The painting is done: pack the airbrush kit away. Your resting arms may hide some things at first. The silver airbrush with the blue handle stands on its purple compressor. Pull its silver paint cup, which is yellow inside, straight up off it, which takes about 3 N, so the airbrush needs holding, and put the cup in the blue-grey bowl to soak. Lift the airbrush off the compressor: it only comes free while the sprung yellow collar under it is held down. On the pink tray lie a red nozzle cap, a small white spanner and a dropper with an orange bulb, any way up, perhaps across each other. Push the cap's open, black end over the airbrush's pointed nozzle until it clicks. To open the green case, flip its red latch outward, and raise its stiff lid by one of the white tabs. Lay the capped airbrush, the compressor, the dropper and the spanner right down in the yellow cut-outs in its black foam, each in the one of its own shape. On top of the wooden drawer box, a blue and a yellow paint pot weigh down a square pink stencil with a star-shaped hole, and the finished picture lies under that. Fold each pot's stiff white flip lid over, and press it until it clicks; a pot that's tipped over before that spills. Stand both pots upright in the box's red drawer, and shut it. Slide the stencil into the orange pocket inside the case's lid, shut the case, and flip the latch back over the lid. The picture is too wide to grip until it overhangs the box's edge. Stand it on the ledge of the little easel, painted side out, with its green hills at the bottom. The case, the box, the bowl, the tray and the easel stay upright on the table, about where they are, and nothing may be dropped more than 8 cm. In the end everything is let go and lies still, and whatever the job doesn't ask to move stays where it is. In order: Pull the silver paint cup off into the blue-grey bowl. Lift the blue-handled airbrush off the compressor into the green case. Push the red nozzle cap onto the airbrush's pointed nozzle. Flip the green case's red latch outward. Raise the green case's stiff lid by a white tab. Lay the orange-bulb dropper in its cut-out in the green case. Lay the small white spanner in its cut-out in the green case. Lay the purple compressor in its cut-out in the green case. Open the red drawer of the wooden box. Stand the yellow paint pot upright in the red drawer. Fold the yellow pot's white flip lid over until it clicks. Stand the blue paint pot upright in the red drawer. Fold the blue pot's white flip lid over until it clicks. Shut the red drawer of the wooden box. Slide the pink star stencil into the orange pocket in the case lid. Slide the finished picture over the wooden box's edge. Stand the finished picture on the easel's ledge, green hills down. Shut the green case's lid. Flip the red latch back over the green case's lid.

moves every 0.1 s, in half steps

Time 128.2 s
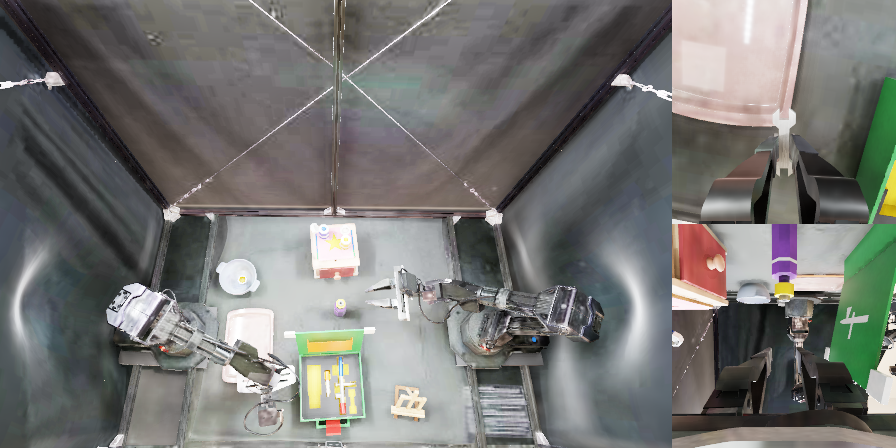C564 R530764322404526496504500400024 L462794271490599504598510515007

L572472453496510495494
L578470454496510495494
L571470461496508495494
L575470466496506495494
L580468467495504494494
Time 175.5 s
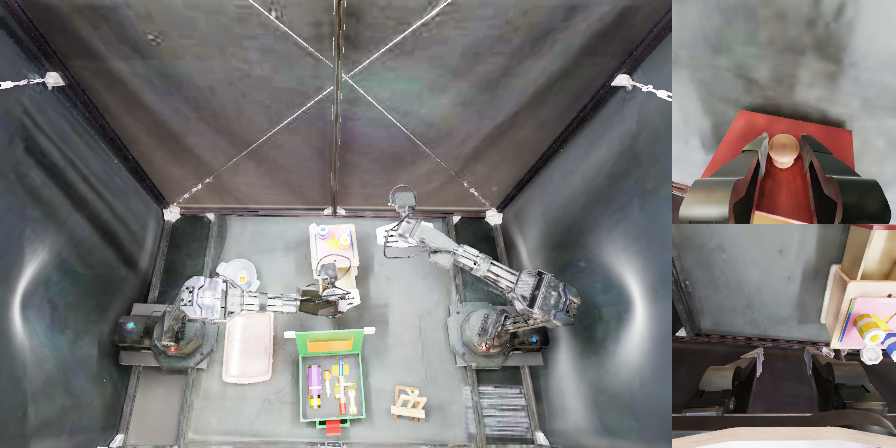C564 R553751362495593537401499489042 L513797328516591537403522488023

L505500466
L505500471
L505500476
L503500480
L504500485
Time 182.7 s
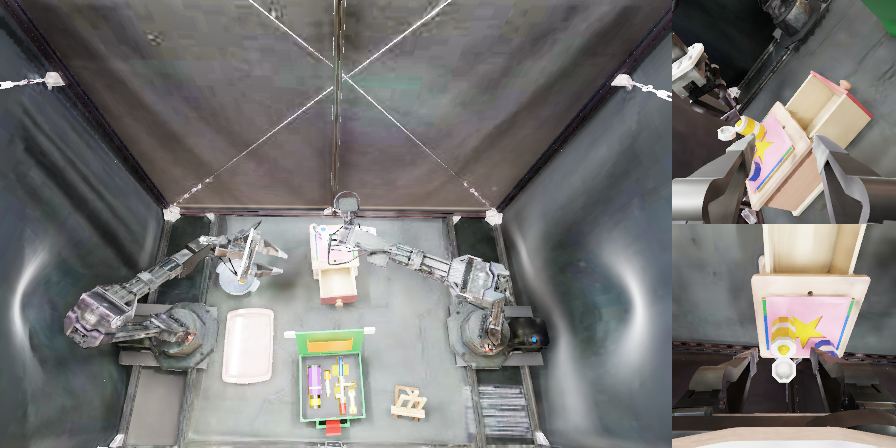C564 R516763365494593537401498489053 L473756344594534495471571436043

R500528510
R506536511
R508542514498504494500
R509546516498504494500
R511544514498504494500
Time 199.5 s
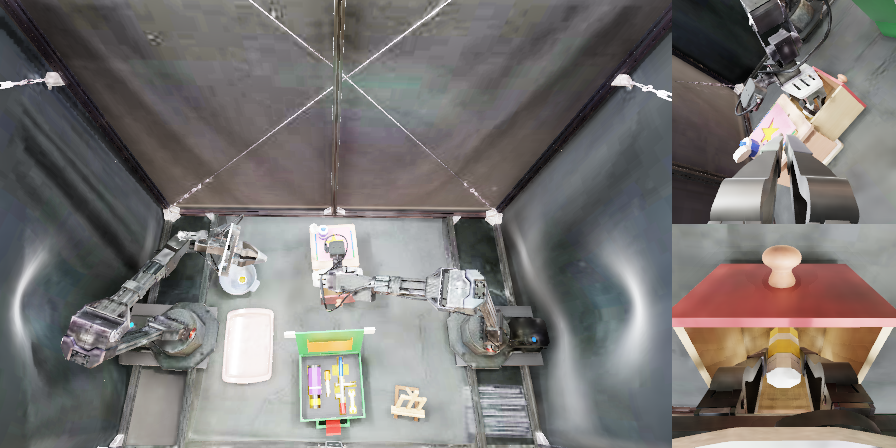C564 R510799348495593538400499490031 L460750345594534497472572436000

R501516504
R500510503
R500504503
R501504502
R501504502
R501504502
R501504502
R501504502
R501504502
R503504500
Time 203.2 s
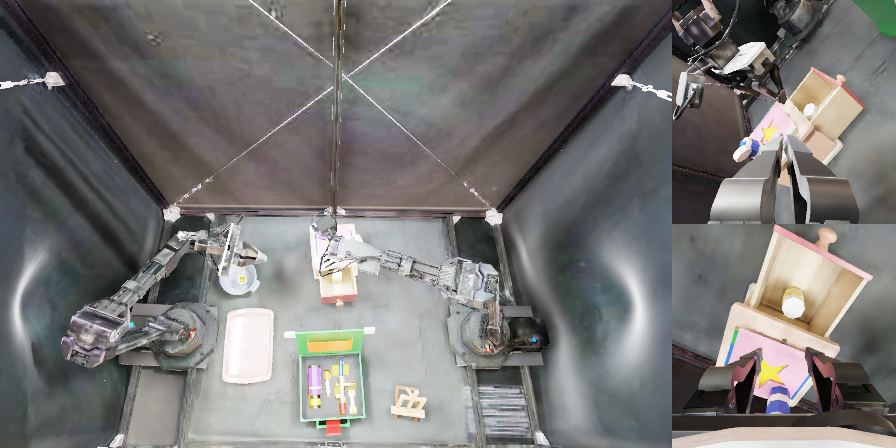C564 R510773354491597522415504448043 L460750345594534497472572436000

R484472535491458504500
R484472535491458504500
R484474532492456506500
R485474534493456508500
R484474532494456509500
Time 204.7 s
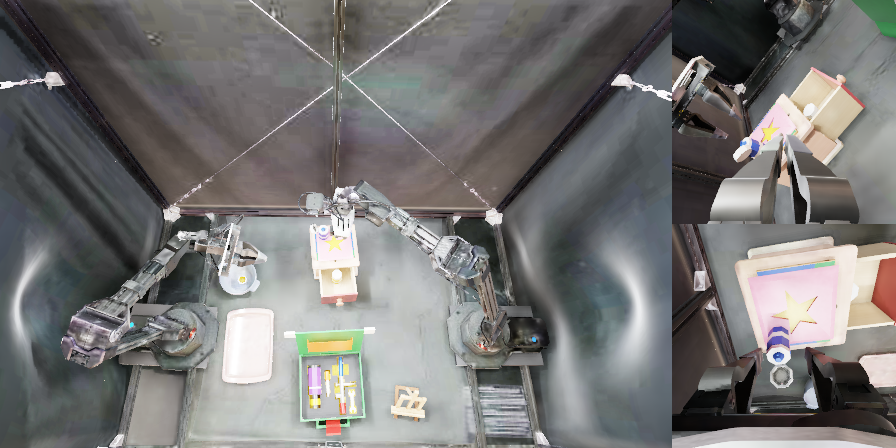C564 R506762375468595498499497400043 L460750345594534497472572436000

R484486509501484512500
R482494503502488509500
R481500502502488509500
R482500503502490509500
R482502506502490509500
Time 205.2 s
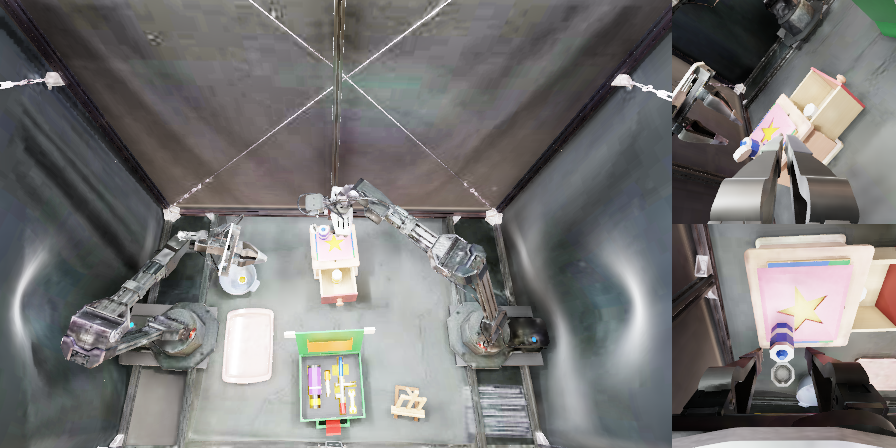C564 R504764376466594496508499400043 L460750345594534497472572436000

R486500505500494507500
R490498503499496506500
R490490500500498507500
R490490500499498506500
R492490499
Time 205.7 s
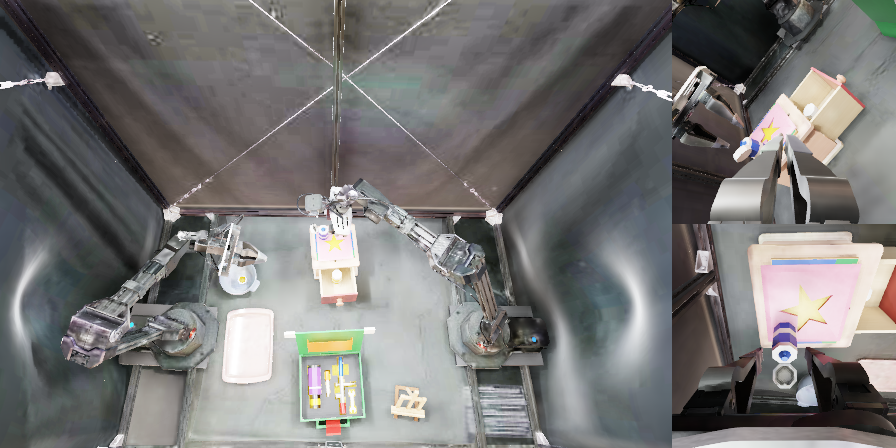C564 R504765377465594496509499400043 L460750345594534497472572436000

R493490498
R494488499
R496492501
R498494501
R498494501
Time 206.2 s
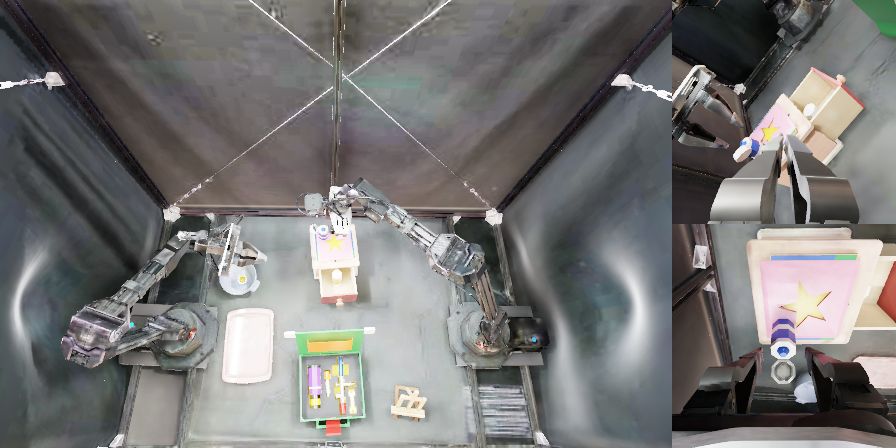C564 R503764377463593495510499401043 L460750345594534497472572436000

hold
hold
hold
hold
R493516498500500500511
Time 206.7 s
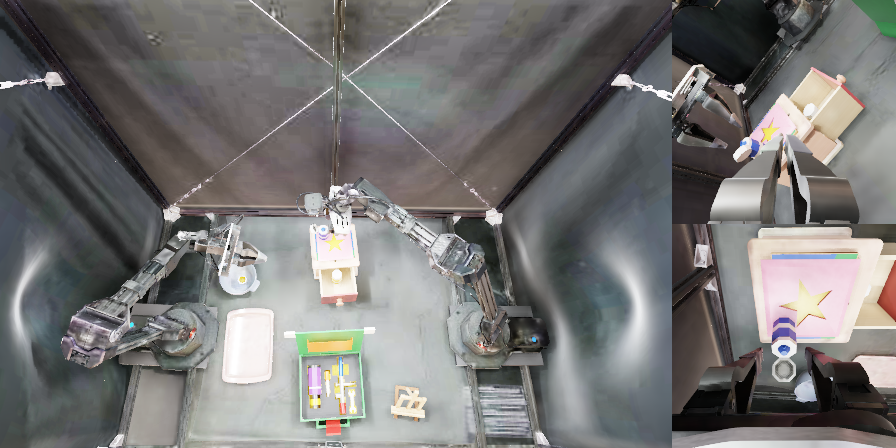C564 R503763377463593495510499401045 L460750345594534497472572436000

R488530497500500500511
R492528499500500500506
R492534496
R491536492
R490538490
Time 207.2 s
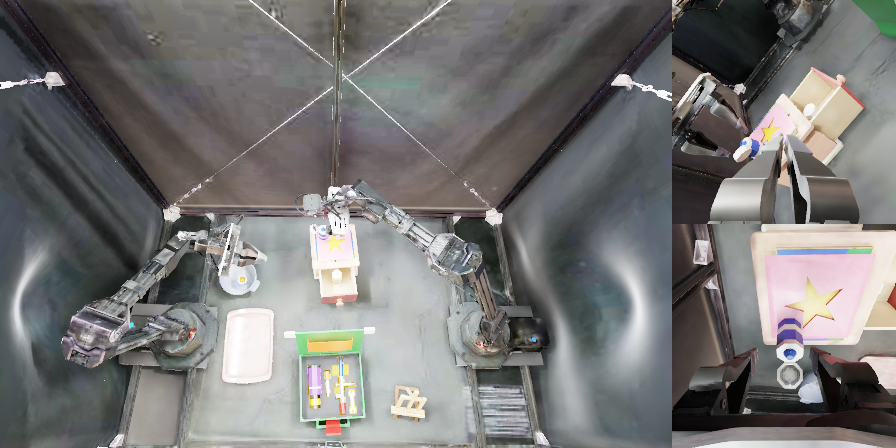C564 R501767378462592497509500400053 L460750345594534497472572436000

R493530488
R493528488
R492528486
R492530486
R491530484
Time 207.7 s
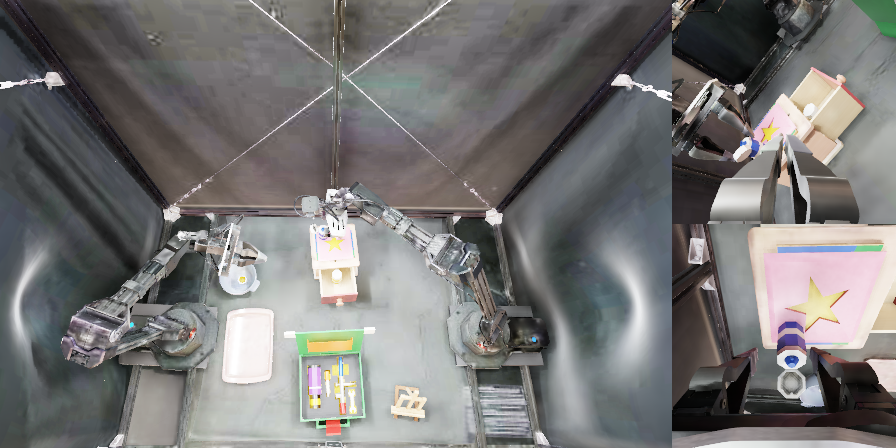C564 R500770378462592497509500400053 L460750345594534497472572436000

R492528486
R495524486
R498520487
R499514488
R499512488
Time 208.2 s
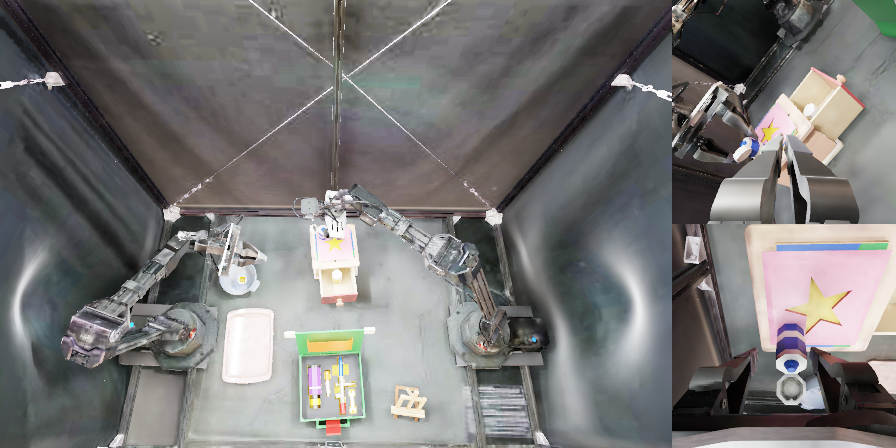C564 R499772378462592497509500400053 L460750345594534497472572436000

R498512487
R499512488
R499510488
R498506494
R500504497
hold
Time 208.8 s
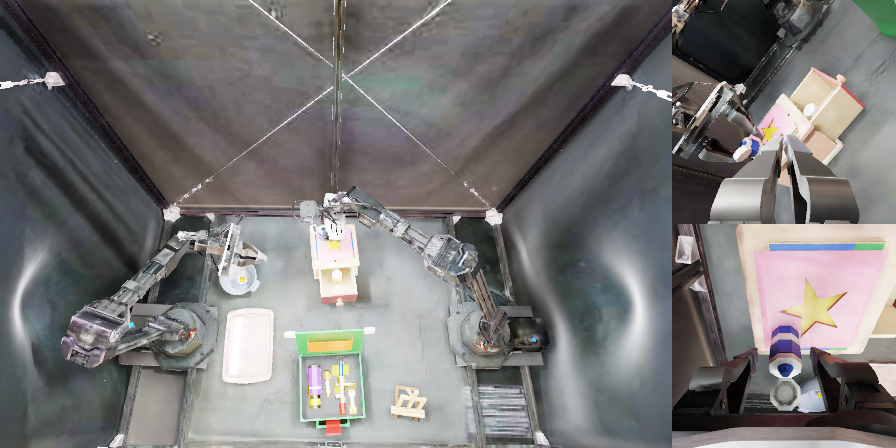C564 R499774377463593495510499401053 L460750345594534497472572436000

hold
hold
hold
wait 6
R498498501500500500460
R500496500500500500460
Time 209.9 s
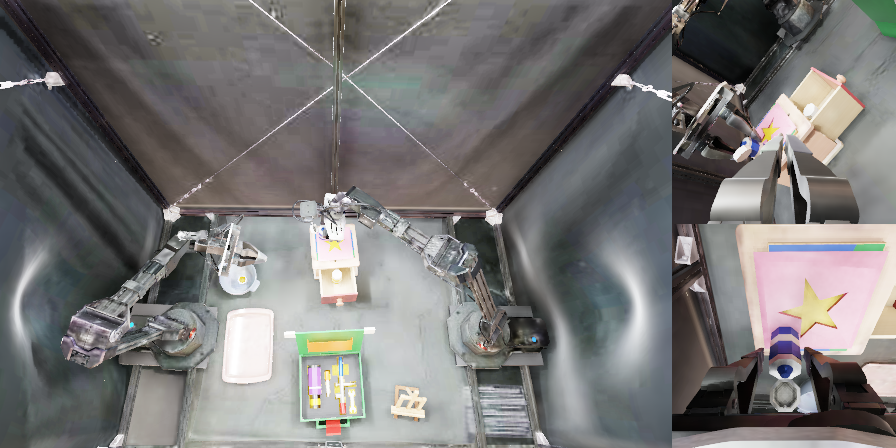C564 R499774377463593495510499401035 L460750345594534497472572436000

R500498500500500500460
R498500501500500500471
R498500501500500500470
R498498501500500500470
hold
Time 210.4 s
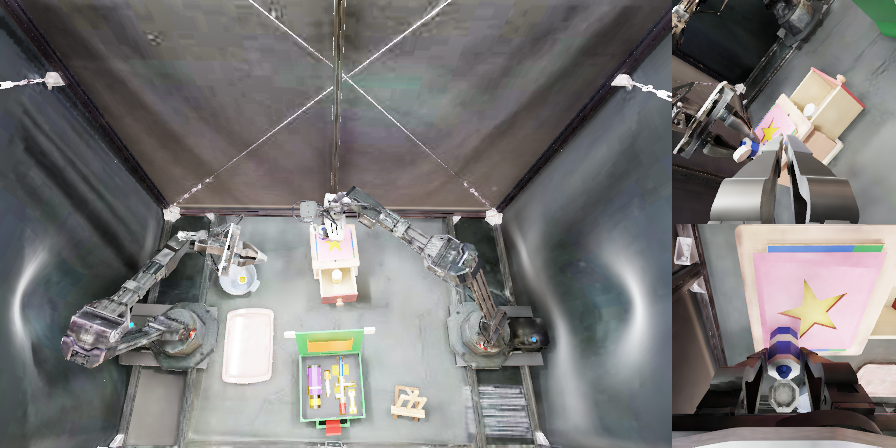C564 R499774376463593495510499401031 L460750345594534497472572436000

hold
hold
hold
hold
hold
R502476496 L520506500499502498500
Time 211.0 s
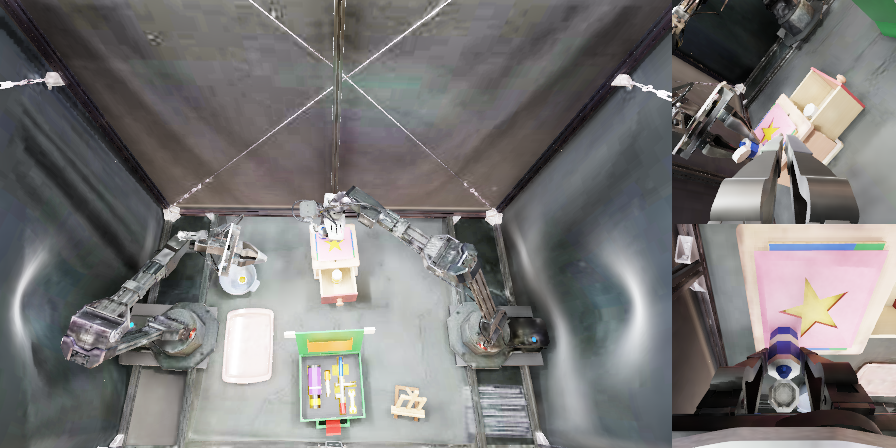C564 R499773377463593495510499401031 L461750345594533497472572436000

R504456489500502500490 L539508498
R510458467499506498490 L564514494
R515464444500510497490 L576516495
R513472445500508497490 L560510500502502499500
R515480434502506499490 L560508500
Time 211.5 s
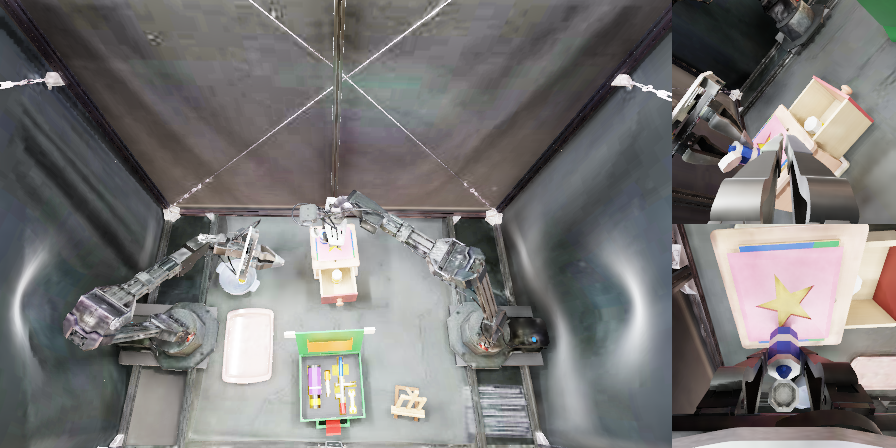C564 R500769369465594496505498400031 L473753344594533495472571435000

R524488429502510499490 L565510503
R522488433500508500490 L563510497
R522488430501508502490 L553506497503500500500
R523492435501508502490 L541504501
R523490437503508500490 L535502503506498501500
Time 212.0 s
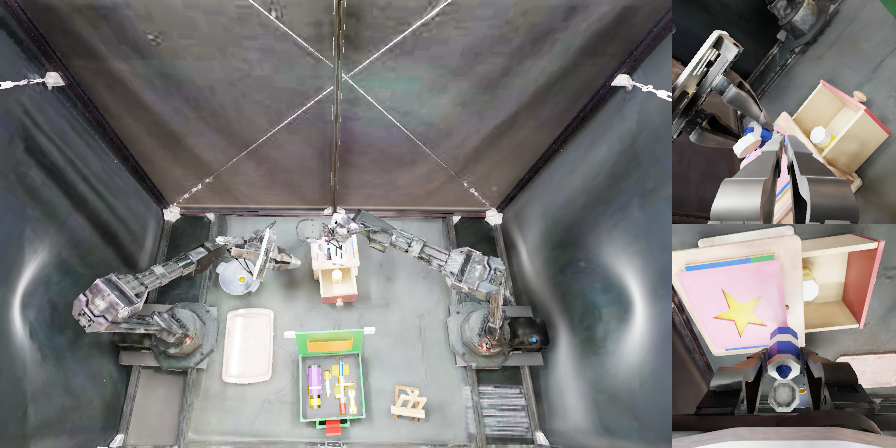C564 R504768357465594498499498400031 L484756344594534496472571435000

R519494445 L530502500
R517496457501504502490 L517498499
R516498465 L508494501
R515498471 L504492502
R513500475 L504494502
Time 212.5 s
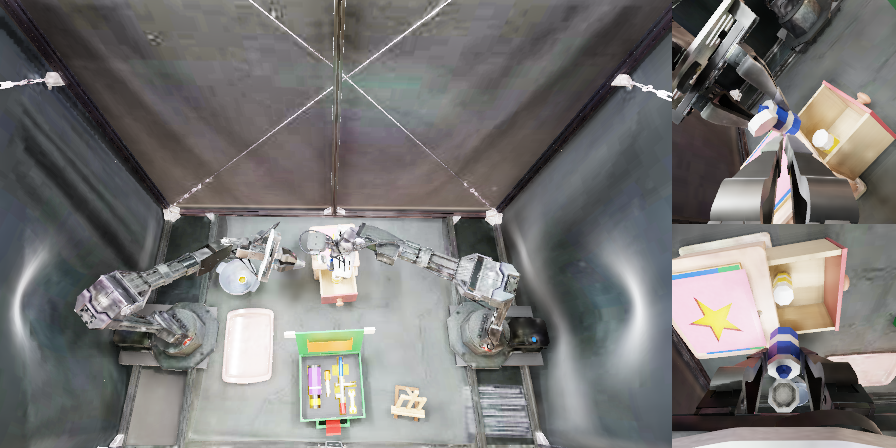C564 R506767347464593500496498400031 L487757344594534497472571436000

R513500478503502500490 L503494500
R511500479 L503496500
R510498480 L502496499
R511500479 L502496499
R512500486
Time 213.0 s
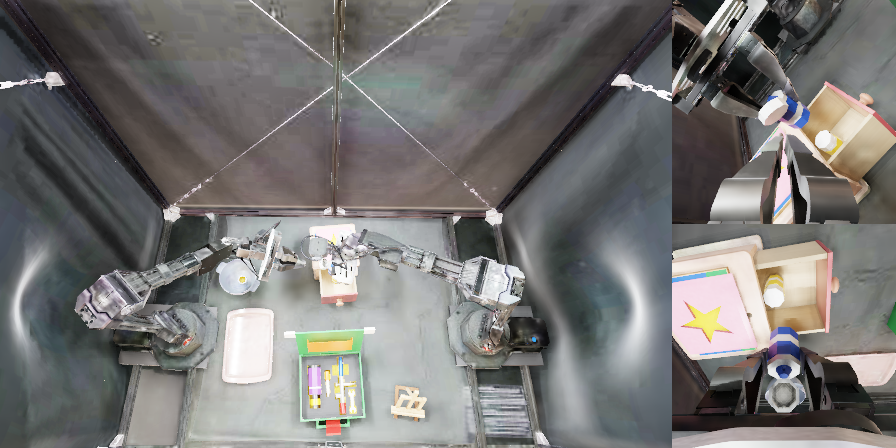C564 R507767344463593501496499400031 L487756344594534496472572436000

R508500491
R506500495
R506500495
R506502495
R506502495
R505502496
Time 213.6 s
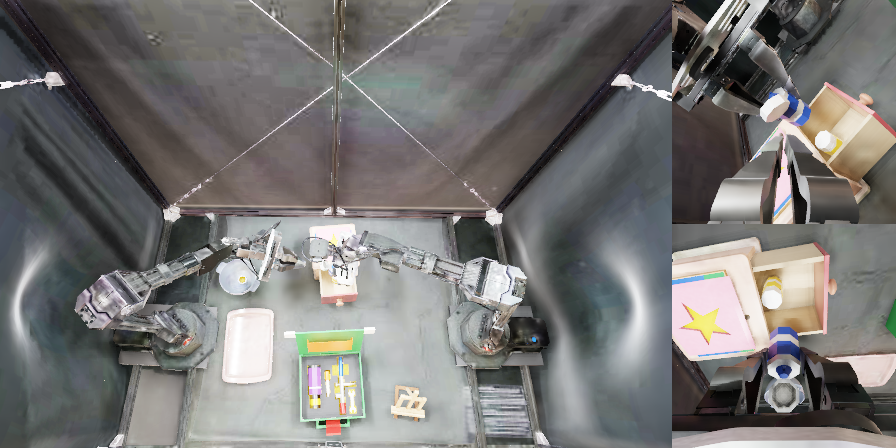C564 R507767343463593501496499400031 L487756344594534496472572437000

R503500498
hold
hold
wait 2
L520500500
L539502498
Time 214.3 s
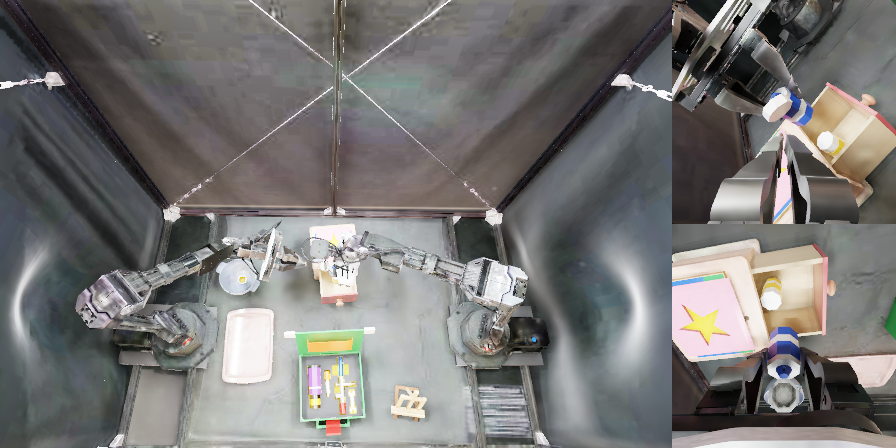C564 R508767343463593501496499400031 L489756344594533497472573437000

L550504497
L550504500
L546500501
L546496501
L543496500
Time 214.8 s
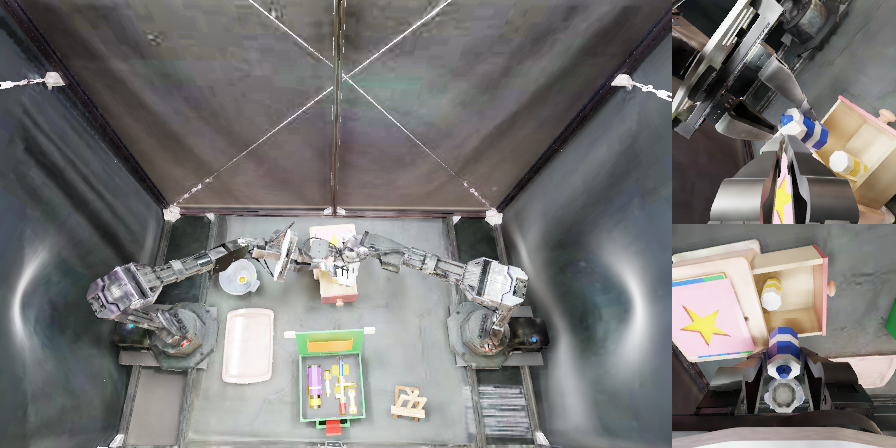C564 R508767343464593501495499400031 L499755343594533497472573438000

L543498500
R495496496 L539508498
R495496496 L538508497
R496496498 L534514499
R497498500 L530518500
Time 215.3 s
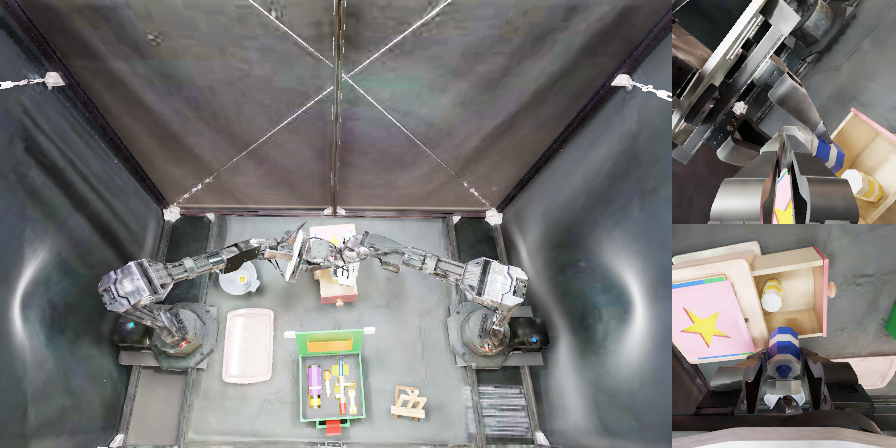C564 R508767343464593501495499400031 L508755343594533496472573437000

L523524500
R497496500 L514530502
L508536501
R497498500 L503542498
R496496498 L499544498498500507500
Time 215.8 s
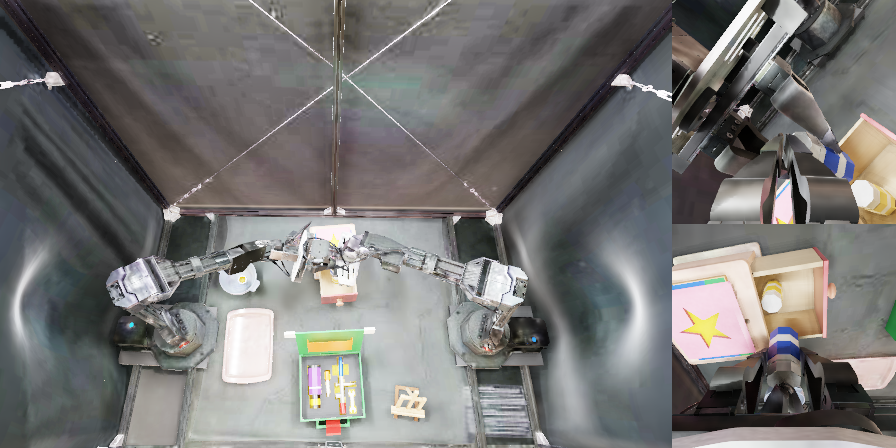C564 R509767343464593501495499400031 L511756344596529497475574438000

R496496498 L496544498497500510500
R497496500 L493552498497500510500
R497496500 L493556498497500510500
R496496498 L493562498496500511500
R496496498 L492566496495500514500
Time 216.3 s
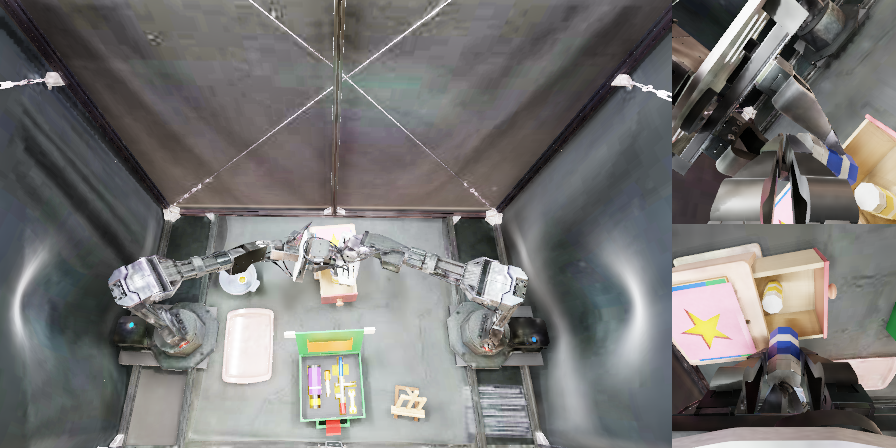C564 R509767343465594501495499400031 L511756344596527498477575438000

R495496496 L491564494495500514500
R495494496 L491564494495500514500
R495494496 L490562493495500514500
R494494495 L488564491496500515500
R494494495 L488562491496500515500
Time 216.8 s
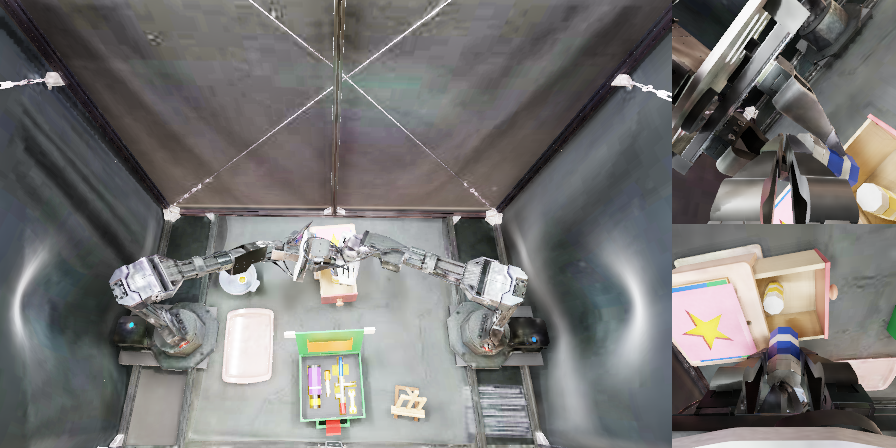C564 R509767344465594501495499400031 L512756345596526498478576438000

R492494493 L488564491495502516500
R494494495 L488564491495502516500
R494494495 L488562491495500516500
R495494496 L490564493496500515500
R495494496 L490562493496500515500
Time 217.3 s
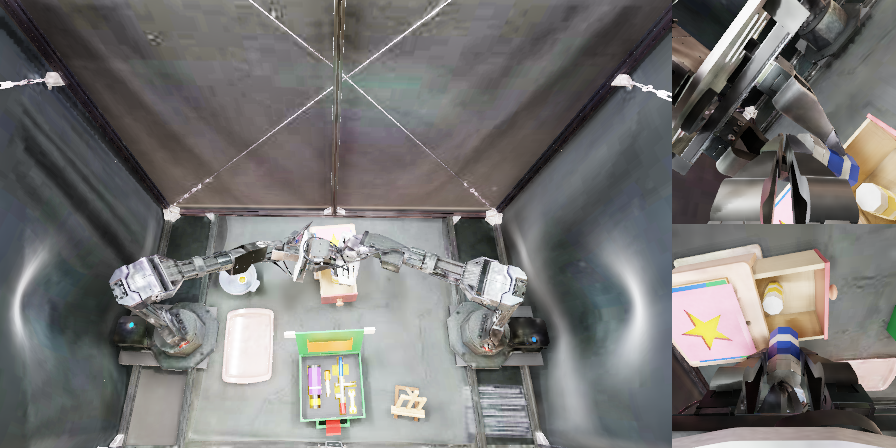C564 R509768343465594501495499400031 L512756344596527498478576438000

R495494494501488502490 L487540492495502514500
R497496492503478498490 L486516491494502515500
R498498491505464494490 L475500494496500515500
R502500493506458491490 L470490500501500512500
R508508494504458489490 L446494506500498507500
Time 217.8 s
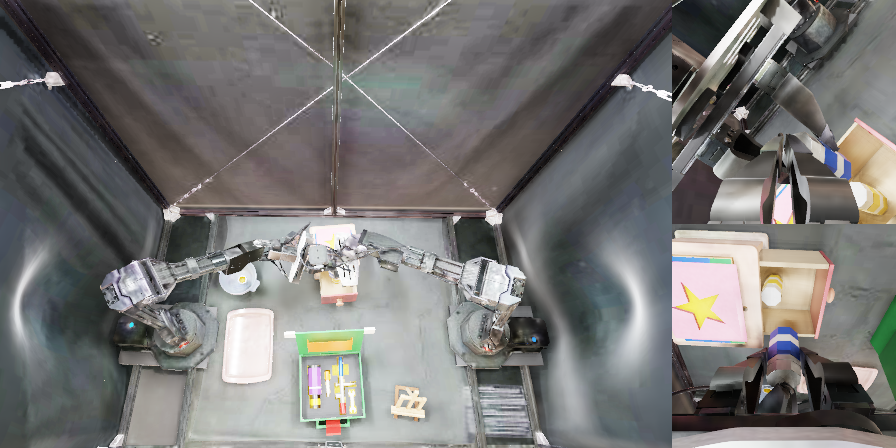C564 R507765341465594497517503402031 L509754342595532495473573437000

R510516497502462486490 L424500512
R513524500499472486490 L428504514
R517530502499474486490 L424500512
R518530504501472484490 L418500504497500502500
R518528507501474484490 L419502506
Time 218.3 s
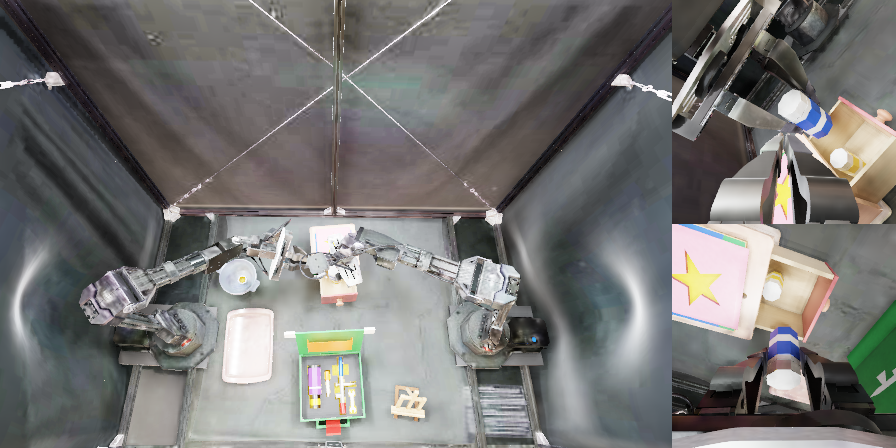C564 R508764339470595491541505409031 L494752343594533496472573438000

R518530504499474486490 L416502508496500501500
R516530505499474486490 L412504504
R518530507499472486490 L408502505496502501500
R519530508498482487490 L437504503
R519530508498480487490 L437508503494498502500
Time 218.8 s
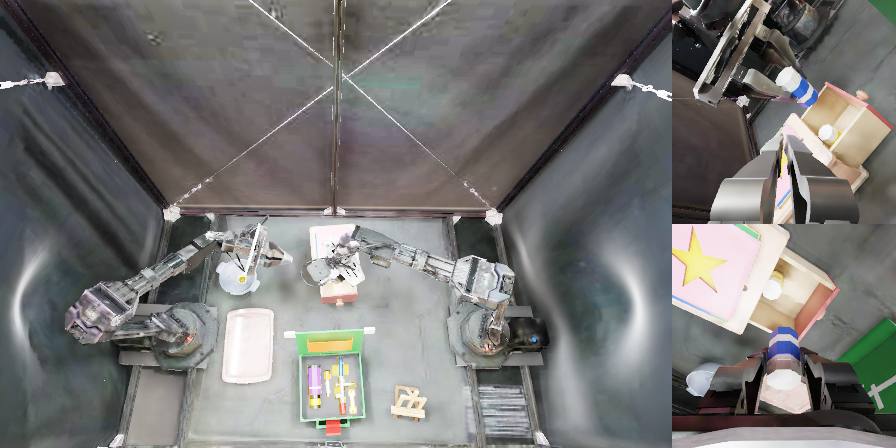C564 R508765338475596487559505419031 L478750344595532494471574439000

R518528507498476487490 L428506502494496502500
R519530508498474487490 L419506506494494502500
R519530505496468488490 L420504508494494502500
R519528505495464486490 L430506503494494502500
R520528510495476486490 L451508502492494503500
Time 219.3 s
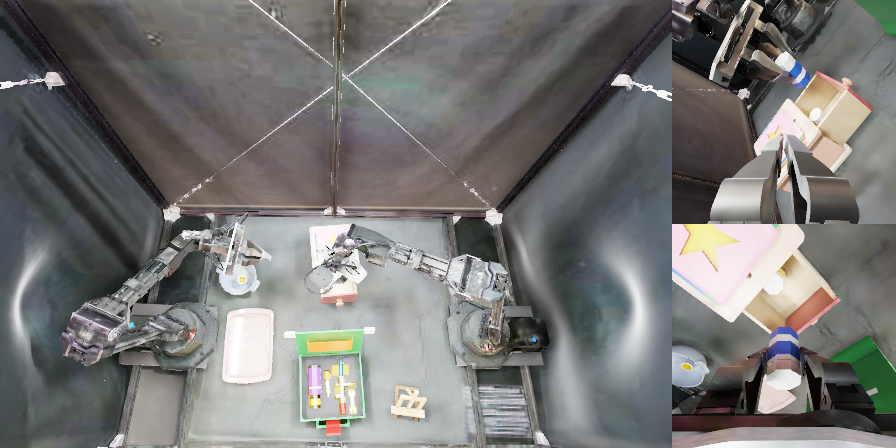C564 R508765336480596481577503436031 L463748345594533497472574439000

R520528510496474488490 L474510499492496503500
R520528510496466488490 L489512498491498502500
R523530507493460488490 L494514499493498500500
R523528507492458489490 L494514502493496500500
R523526507492458489490 L494512502493496500500
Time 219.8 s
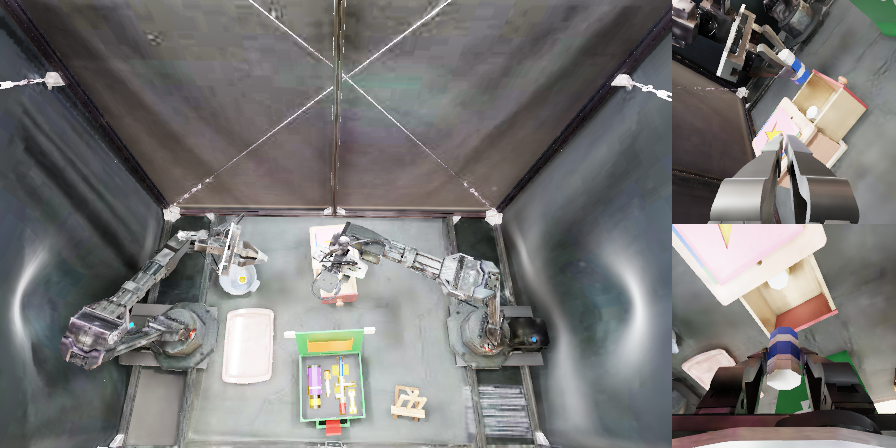C564 R509766335488596475593502463031 L461748345594533496472574439000

R522526509492458489490 L495510504493496500500
R522526506490458490490 L497508502
R523526507488458491490 L498508501
R523530507488458491490 L498504501
R524532509488460491490
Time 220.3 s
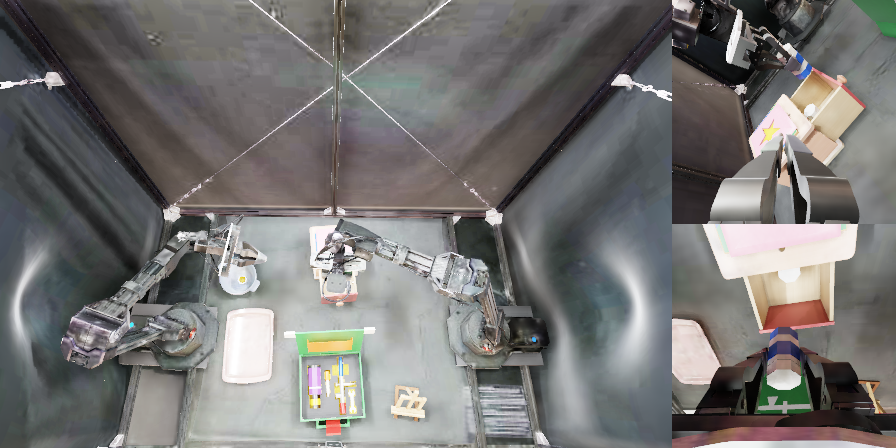C564 R509767333497595468600502497031 L460749345594533497472572437000

R523538510491472492490
R521542511493486490490
R522542513494494489490
R522544513493496488490
R525548513493496488490
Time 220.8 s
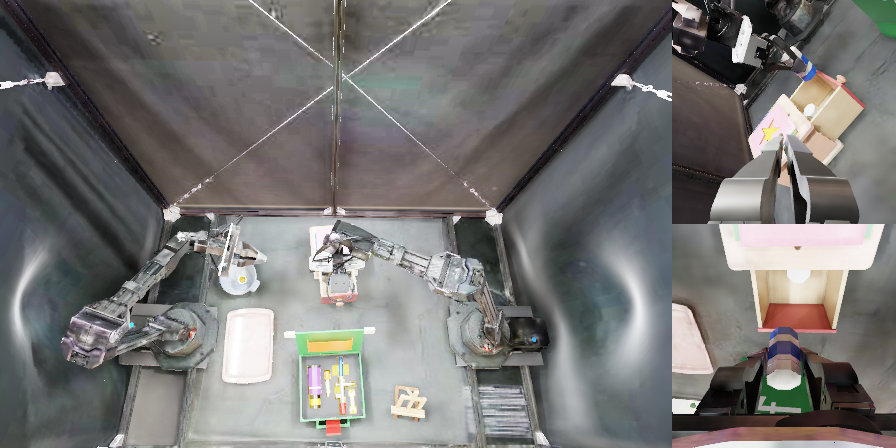C564 R509770333499594466599505509031 L460750345594533497473572436000

R527550512495496486490
R527548512495496486490
R527540512495498486490
R527536512495500486490
R527532512496502485490
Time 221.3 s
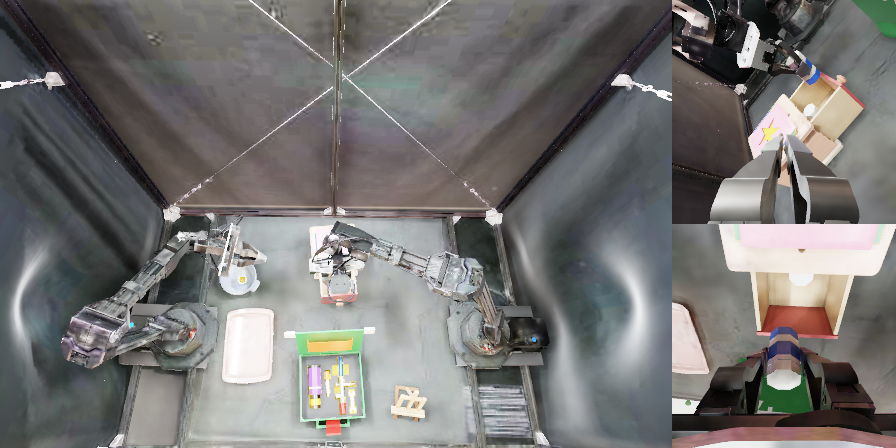C564 R509772333499594466599505512031 L460750345594533497473572436000

R527532512496502485490
R527532512496502485490
R527532512496502485490
R522524509496502488490
R515514506497502492490
R507506502
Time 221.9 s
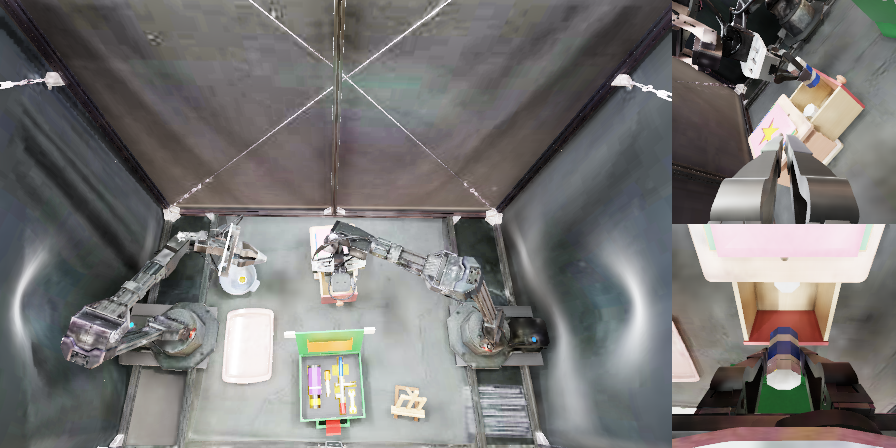C564 R512776334504593464599500511031 L460750345594533497473572436000

R504502499
hold
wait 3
R501522502496498501490
R502546506494496502490
R502566506
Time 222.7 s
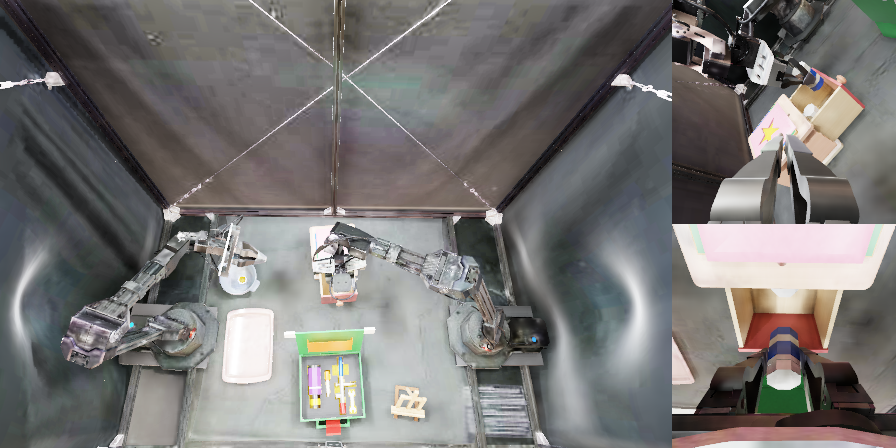C564 R513781335505592462599500512031 L460750345594533497473572436000

R501572504
R500548500
R499542498
R499542498
R497536500
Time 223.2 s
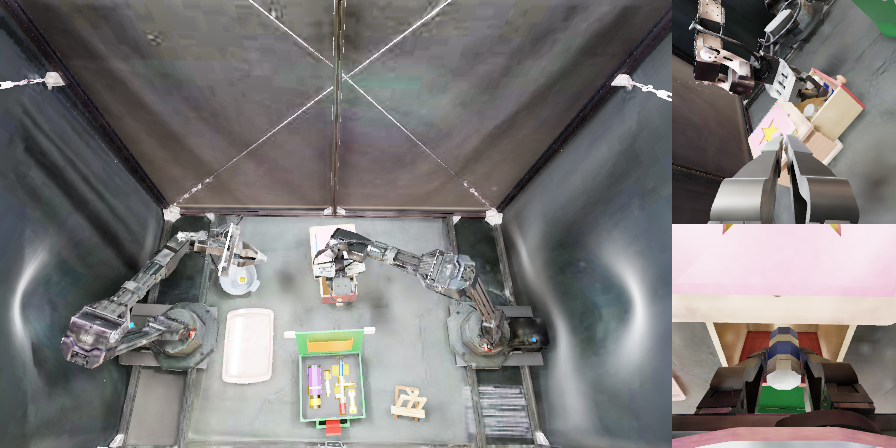C564 R513792335505592461599500512031 L460750345594533497473572436000

R497532500
R499528498
R499528498
R499524498
R499516498
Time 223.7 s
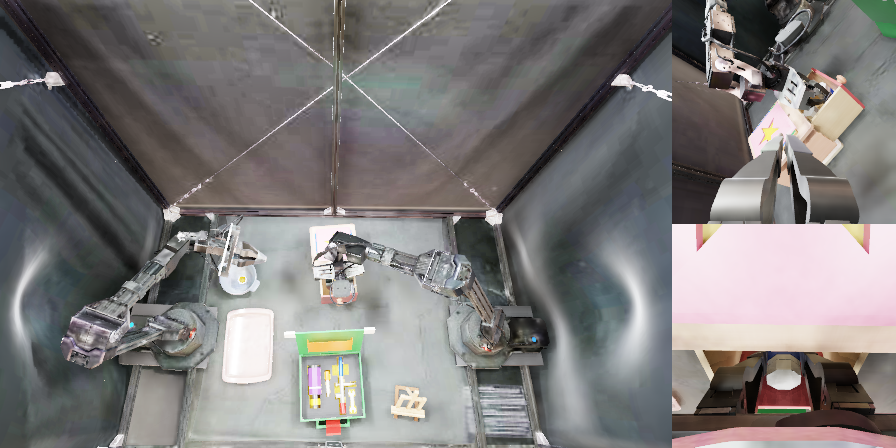C564 R513797335505592461599500512031 L460750345594533497473572436000

R499516498
R499516498
R499520498
R499516498
R499510498
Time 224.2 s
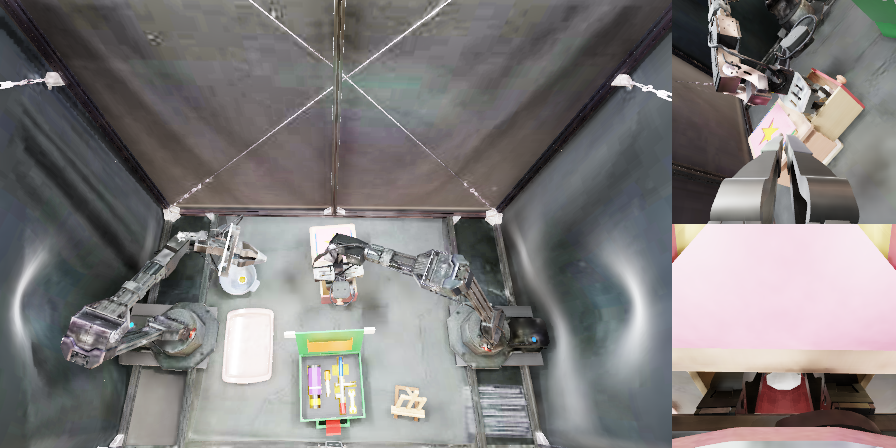C564 R513800335505592461599500512031 L460750345594533497473572436000

R500504497
R500504497
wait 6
R500504497500498500514
R499502498500498500514
R500504497500500500511
hold
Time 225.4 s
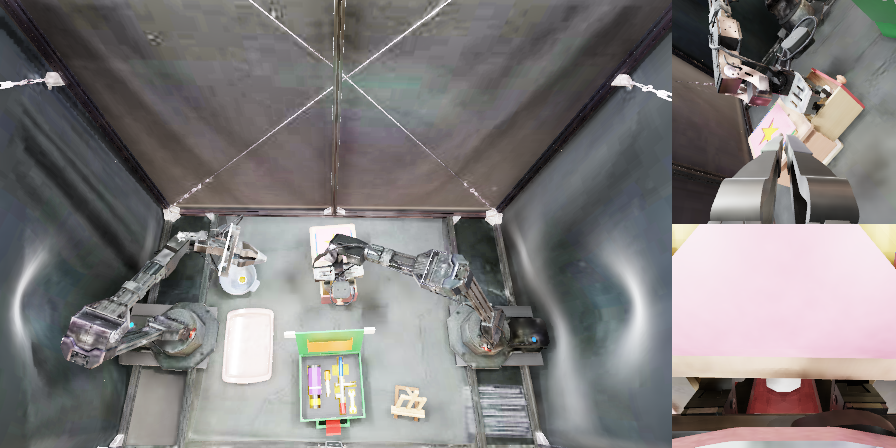C564 R513801335505592461599500512042 L460750345594533497473572436000

hold
hold
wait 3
R500482500
R500468500
R498452501
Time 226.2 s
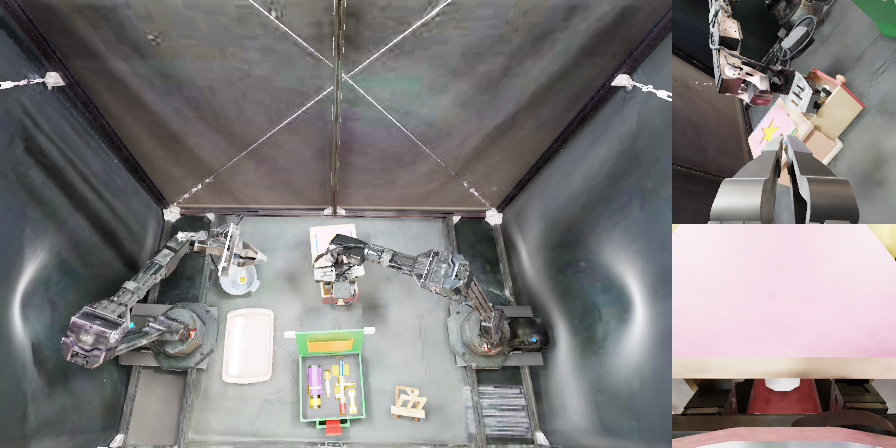C564 R514800335506591460599498512042 L460750345594533497473572436000

R494436502
R491424504
R491420504
R492402503504504502500
R492386503506510501500
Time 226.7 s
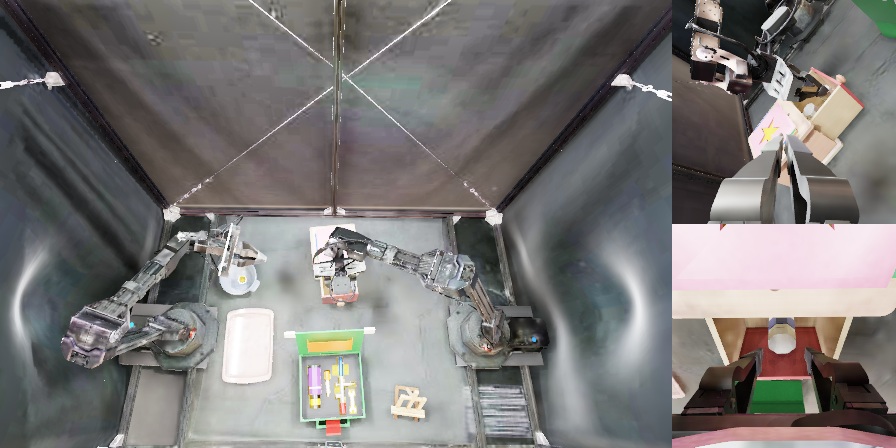C564 R514787335507591460599497510042 L460750345594533497473572436000

R493410498509522496500
R494442492514532492500
R496466488514538489500
R495474486516538491500
R496478488516538491500
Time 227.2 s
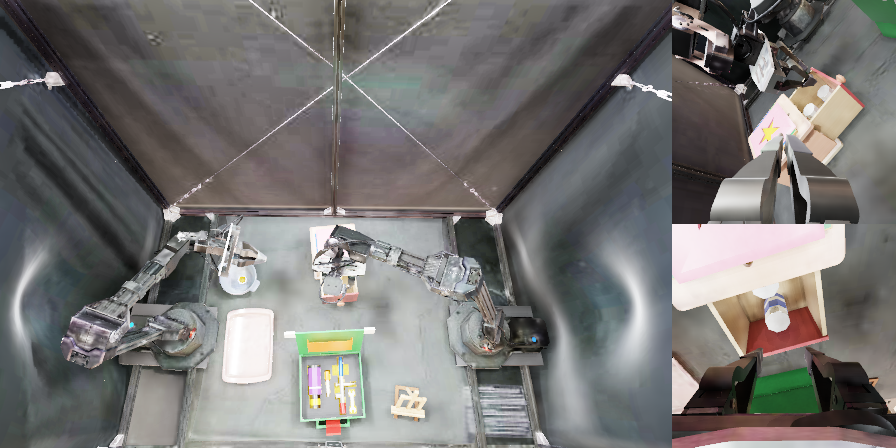C564 R514779333506594466598487483042 L460750345594533497473572436000

R499482488514540489500
R500484487513540490500
R499484486513540490500
R500484487514540492500
R499484486514540492500
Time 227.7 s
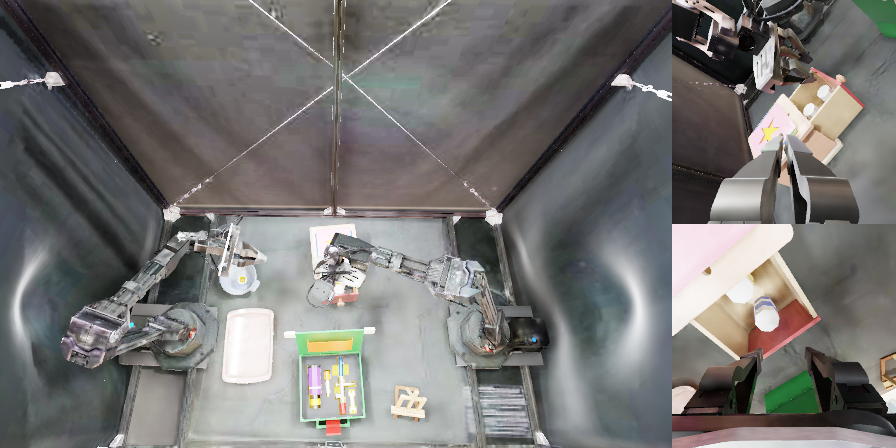C564 R514779330507596472585480451042 L460750345594533497473572436000

R498484487514540495500
R499484488514542495500
R498484487514542495500
R499484488514542495500
R499484486513540498500
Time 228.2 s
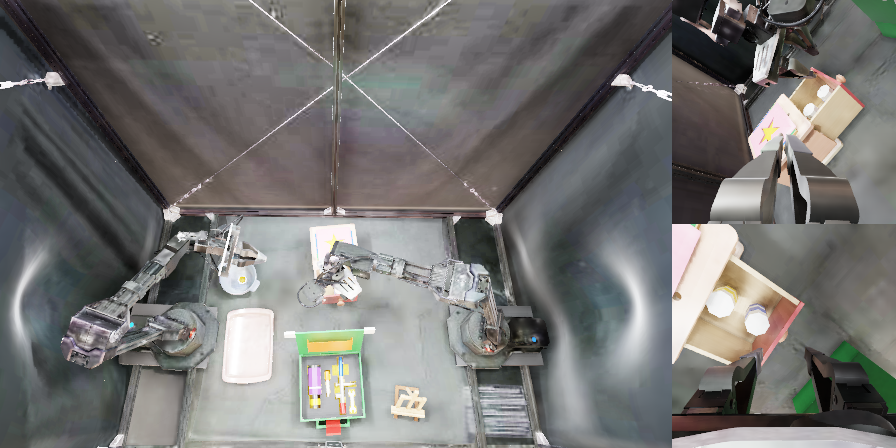C564 R514778328506597478564479426042 L460750345594533497473572436000

R500484487513540498500
R498484487512542499500
R499484488512542499500
R498484491508526501500
R496486495507510502500
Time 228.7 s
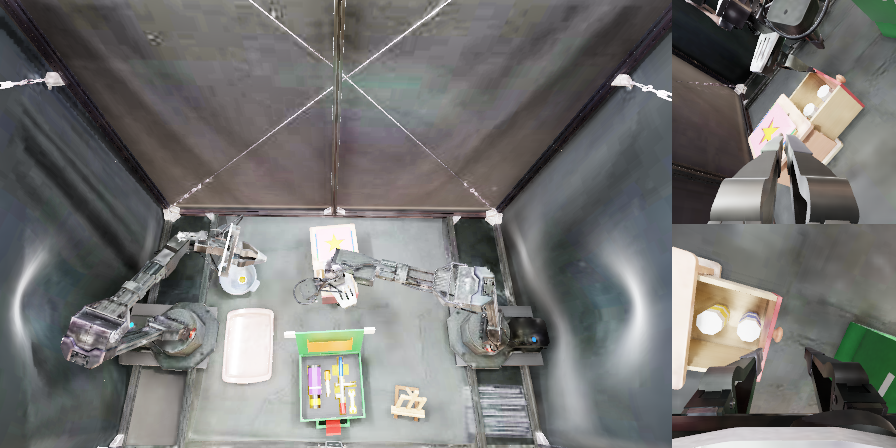C564 R515777325505599484537483409042 L460750345594533497473572436000

R496486498504502505500
R496486501
R496486501
R497486500
R497490500
